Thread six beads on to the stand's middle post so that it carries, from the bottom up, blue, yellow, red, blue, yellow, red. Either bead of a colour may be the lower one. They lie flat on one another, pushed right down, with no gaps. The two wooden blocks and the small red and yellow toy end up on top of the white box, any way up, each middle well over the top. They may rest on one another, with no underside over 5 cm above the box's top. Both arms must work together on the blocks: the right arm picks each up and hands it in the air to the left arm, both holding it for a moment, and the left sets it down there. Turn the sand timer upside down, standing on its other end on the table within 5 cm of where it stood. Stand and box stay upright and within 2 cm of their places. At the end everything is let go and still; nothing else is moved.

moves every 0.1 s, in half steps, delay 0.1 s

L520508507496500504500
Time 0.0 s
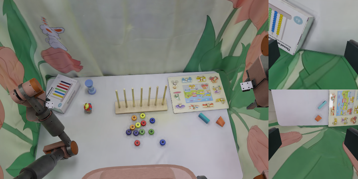C562 R597694342495600502497498600078e587594263 L392757359499597525508525404078e426753309

L541514516492498506500
L575526527487500511494
L597534534483502515494
L610538537479504515493
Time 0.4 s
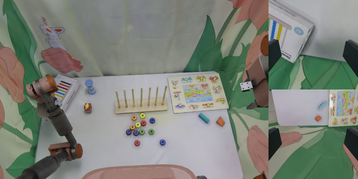C562 R597694342495600502497498600078e587594263 L402761363492598519508520402074e431753307

L612538539479502517494
L608536537479502517493e501486512
L600536536479504517495
L573544527485504513500
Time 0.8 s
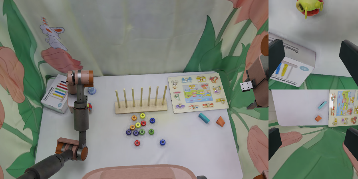C562 R597694342495600502497498600078e587594263 L424770371481598505506506400065e437751306

L549552518492502510500
L524560507496500506500
L508566502
L500556498
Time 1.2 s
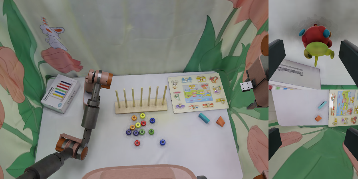C562 R597694342495600502497498600078e587594263 L434781375476597500504501400065e437751306

L498542498
L500520500
L500506500
hold
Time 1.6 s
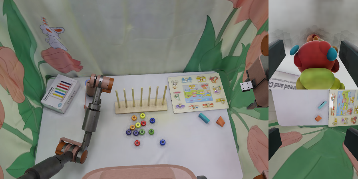C562 R597694342495600502497498600078e587594263 L433788374476597500504501400065e436753304

hold
L488498501
L476498501
L482500501500498500460
L494500502500498500460
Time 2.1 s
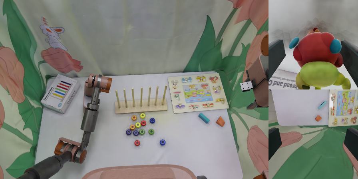C562 R597694342495600502497498600078e587594263 L431788374475597500504501400055e435754304

L500500500500500500460
L500500500500500500464
L500500500500500500464
L500498500500500500464
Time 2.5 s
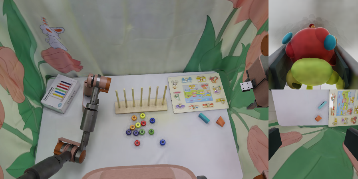C562 R597694342495600502497498600078e587594263 L430788374475597500505501400036e435754304

L500476498
L500456494
L498428492
L501408488e517466527
L496420498e513468527
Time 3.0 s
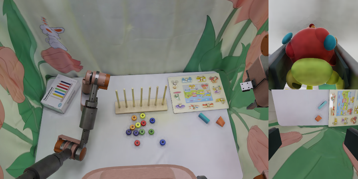C562 R597694342495600502497498600078e587594263 L430778373475597499504500400036e435751307

L494442506
L483466517500514498490
L477480525500526500490
L456490546500538500490
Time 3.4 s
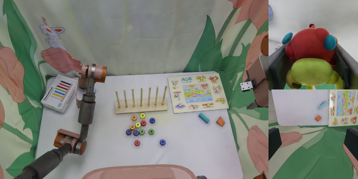C562 R597694342495600502497498600078e587594263 L428767374476597501497500400036e435746312

L441496563500548500490
L427498575502552500490e459488524
L424498579502556500490e467484523
L429498575500552500490
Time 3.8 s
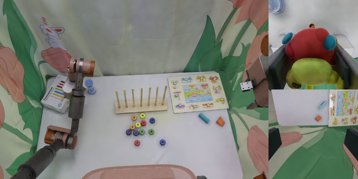C562 R597694342495600502497498600078e587594263 L417766388478597510459500409036e425744317

L429498575500552500490
L441502559502542500490e485482517
L458506540502530500490e500486510
L477518523500516500490
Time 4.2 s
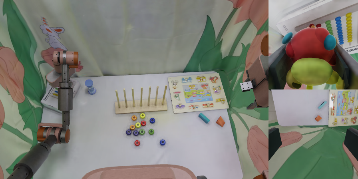C562 R597694342495600502497498600078e587594263 L404767401483597517430500428036e419741321

L487528515
L494530506e524502493
L496528500e538502492
L504516498
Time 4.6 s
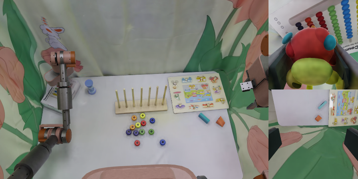C562 R597694342495600502497498600078e587594263 L401772404483597518427500432036e421741321

L504506498
hold
hold
R494512506498488500500 L498500500500502500522
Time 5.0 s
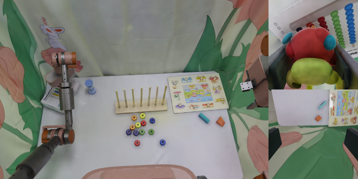C562 R597694342495600502497498600078e587594264 L402773404484597518427500432036e424741320

R488526509496476502500 L500500500500502500522
R479546515490460504500e560504553 L502478498500500500516
R475558521488448503500e573510571 L506456494e522476511
R471566523488440505500 L510432490e525468515
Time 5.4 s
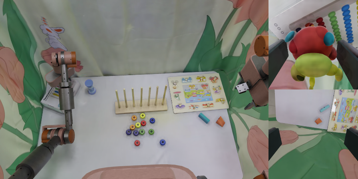C562 R594700344495600497475502597078e593595270 L402771403483597517427500432058e424740321

R473568521486440503500 L517418487
R479570519486440503500 L517418483508490492500
R483572519486440503500e538536592 L519424481517478485500
R489572518486440503500e536542590 L527418471525468479500
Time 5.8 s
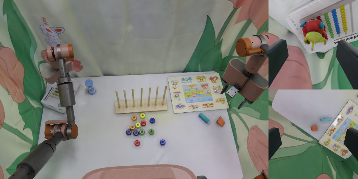C562 R590716349497599484431510572078e602601290 L405753400487597522433507426058e430734323

R489574516486438505500 L534406463529462475500
R493574516486440503500 L538400460531460471500
R497574514486442503500 L538398458533460471500e506500496
R501574512488440503494 L536398460533462473500
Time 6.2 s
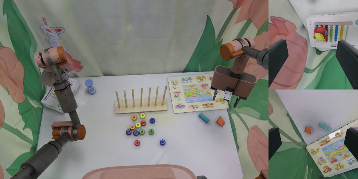C562 R589729352503597476408512538078e605609305 L412736393495593537458532415058e437732322

R505576512488440503494 L534398459533462475500
R510576510486440503493 L532404463531464477500
R512576509486440503494 L530410465529466479500
R516578507486442501492 L521432473521476485500
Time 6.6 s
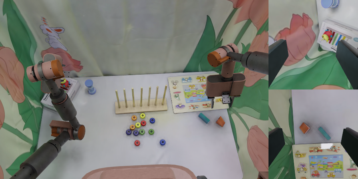C562 R592746355514594470401511487068e605621320 L418713384497581558497558419058e436731322

R520578505486442501494 L515454483514486491500
R524580503488440503493 L508478492506494494500
R528580503488440503494 L504492496
R532576501488444501493 L500500498
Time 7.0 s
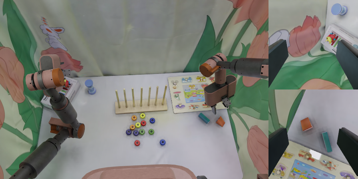C562 R596759356525592470414507449059e604630328 L420708381497578563504563422058e436729323

R532572499488446501494 L500500500
R524554497490460502495
R518538497494474502500
R510518500498488500500
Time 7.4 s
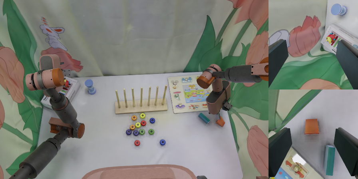C562 R601772357533591473436501423052e604639334 L421707381497578563504563422058e436729323

R504506500
R500500500e510504502
Re510504500
hold
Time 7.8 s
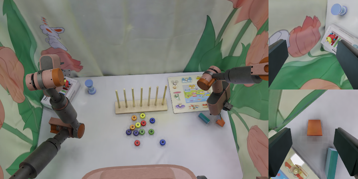C562 R602773357534590474438501421051e604640335 L421707381497578563504563422058e436729323

hold
hold
R502518498
R502536496
R504544494
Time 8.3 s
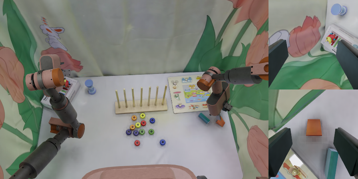C562 R602777356534590474438500421051e604642336 L421707381497578563504563422058e436729323

R506544494
R508542494
R508540492
R508534492
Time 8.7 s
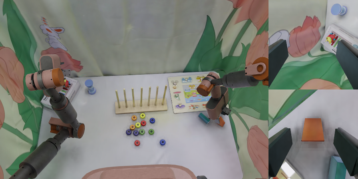C562 R604785355534590474438500421051e604647339 L421707381497578563504563422058e436729323

R506530494
R504518496
R502506498
hold
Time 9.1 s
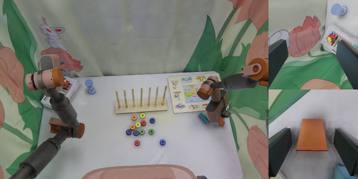C562 R605789354534590474439500421051e604651340 L421707381497578563504563422058e436729323

hold
R500500500500502500460
R500500500500502500460
R500500502500500500468
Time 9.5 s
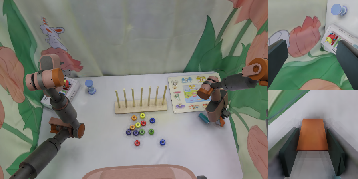C562 R605789354534590474438500421030e604651340 L421707381497578563504563422058e436729323

R500500500500500500472
R500500500500500500472
R500500500500500500472
R500474500
R500450500
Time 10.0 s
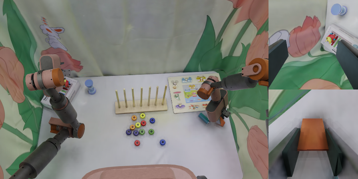C562 R605789354534590474438500421028e604649340 L421707381497578563504563422058e436729323

R484420499498502502490
R468400495498504504490
R436404489494514510490
R411416482489520514490
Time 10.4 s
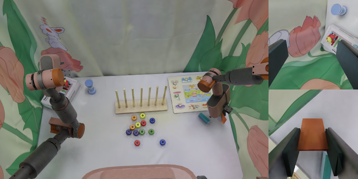C562 R600772353531590470436497424028e605640335 L421707381497578563504563422058e436729323

R395424479489522516490
R389426477487522515490
R389428479487522515490
R389428479487522515490
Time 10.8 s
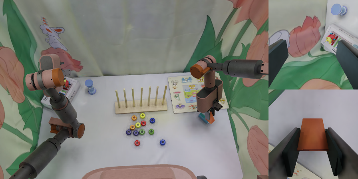C562 R580757348516589458425483436028e605635332 L421707381497578563504563422058e436729323

R389428477487522513490
R387428477487522513490
R387428475487520515490
R389428477487520515490
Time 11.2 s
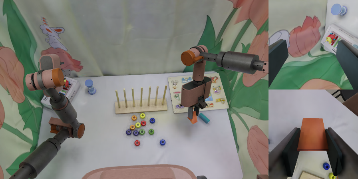C562 R557742343500585448418470452028e602633330 L421707381497578563504563422058e436729323

R389428477487522515490
R389428477487522515490
R387430481487522515490
R384432487487522515490
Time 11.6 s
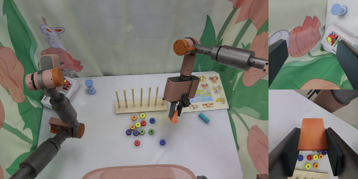C562 R534728338482579442415458469028e599631329 L421707381497578563504563422058e436729323

R382438497487524517490
R380442505487524517490
R377448515485526517490
R375454520483526519490e473540525
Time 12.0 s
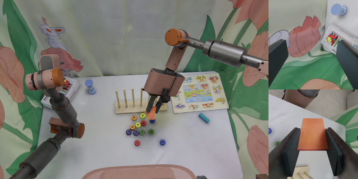C562 R509715338462570440416446490028e594633330 L421707381497578563504563422058e436729323

R376462533479536525490e493552532
R374466540475544531490
R380474553473548531490
R383480561471548531490
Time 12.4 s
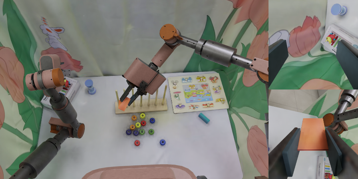C562 R480706346430548446432431526028e591644337 L421707381497578563504563422058e436729323

R389490567471546529490
R391496573473544529490
R394500577475544529490
R396504579473542527490
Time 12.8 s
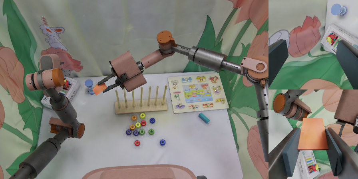C562 R460704360410525464458428555028e590657342 L421707381497578563504563422058e436729323

R402506578475540525490
R407506574477538525490e461602514
R429504555481528519490e468584509
R450502536487520513490
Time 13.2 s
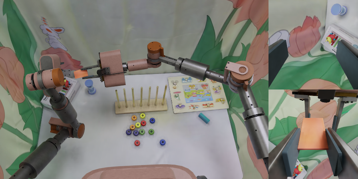C562 R441705376401504488489434575028e583674345 L421707381497578563504563422058e436729323

R475500517494510506490
R492498502
R500500500
hold
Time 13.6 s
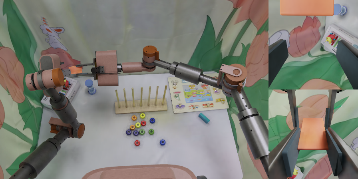C562 R436705379400500495496437577028e579680346 L421707381497578563504563422058e436729323

R482502499 L500500500500500500496
R464504498
R456506496
R456506496
R464502496
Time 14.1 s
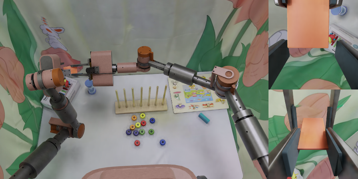C562 R430706380400500495497437578028e573681344 L421707381497578563504563422055e436729323

R470500497
R482500497e486514495 L500500500500500500460
R494500498e498514500 L500500500500500500460
L500500500500500500465
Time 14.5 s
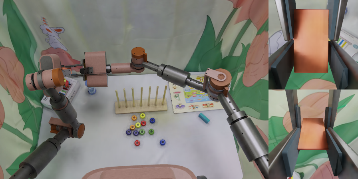C562 R425706379400500495496437578028e568683343 L421707381497578563504563422032e436729323

L500500500500500500472
L500500500500500500472
L500500500500500500472
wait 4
R500500500500500500523
R500500500500500500523
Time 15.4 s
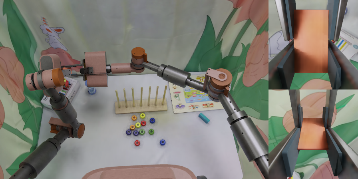C562 R425706379400500495497437578035e568683343 L421707381498578563504563422028e436729323

R500500500500500500515
hold
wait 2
R524502501
R548502502
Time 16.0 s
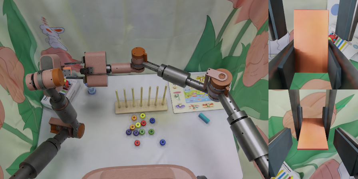C562 R426706379400499495496437578051e572683344 L421707381498578563504563422028e436729323

R578492505 L484520503494498506490
R596486502 L468538509485498511490
R598464496 L443568514473496517490
R591444488 L427588517467494521490
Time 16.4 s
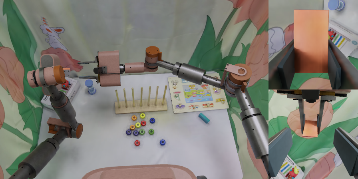C562 R441704379400499495496437578051e585681346 L417713383493582557501558418028e433731324

R567448489 L417598518463494524490
R546462492 L415600518461494524490
R522482495 L413600518461494524490e458522496
R508496498 L415600518461494526490e466516496
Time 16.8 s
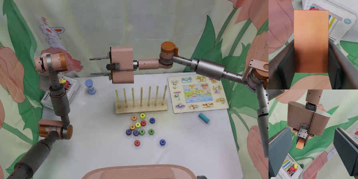C562 R453695377400499495497437577051e599673346 L400732387477591534497534406028e422736324

L417600516461494524490
L417598516461494524490
L435588511469496519490
L458580508479498513490
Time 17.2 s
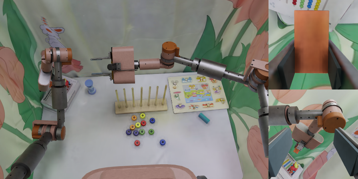C562 R454695376400499495497437578051e600673346 L384753390460591508497507400028e415739323

L480574503490498506490e511522484
L494574500e521530477
L502572498
L500572498
